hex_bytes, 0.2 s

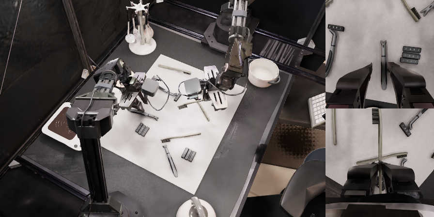R 151 876 636, -25 94 21, -23 -27 94, 3. L -69 934 645, 36 93 -7, -37 8 -93, 26. Camera 989, 0 83 56, 100 0 0

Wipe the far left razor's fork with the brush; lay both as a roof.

800800800800800800FFF7E98228577D6803808831
